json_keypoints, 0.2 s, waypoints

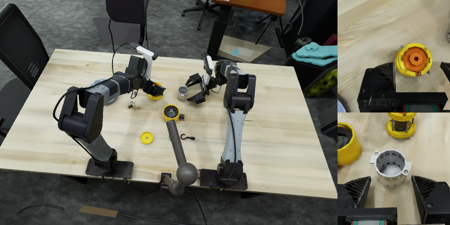R 425 -73 47, -15 86 -49, 98 17 0, 78. L 413 107 105, 57 -32 -76, -49 -87 0, 88. Camera -170 -8 846, 50 3 -87, 9 -100 2
{"right": {"points": [443.7, -175.7, 106.1, 377.0, -81.1, 47.5, 473.7, -64.0, 47.4]}, "left": {"points": [344.7, 146.0, 196.2, 385.8, 60.1, 105.2, 439.3, 154.5, 104.9]}}

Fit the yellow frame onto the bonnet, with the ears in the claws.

{"right": {"points": [443.8, -175.6, 105.9, 376.8, -81.1, 47.4, 474.3, -63.9, 47.3]}, "left": {"points": [346.0, 143.3, 171.8, 384.7, 58.4, 78.8, 437.6, 153.4, 77.6]}}
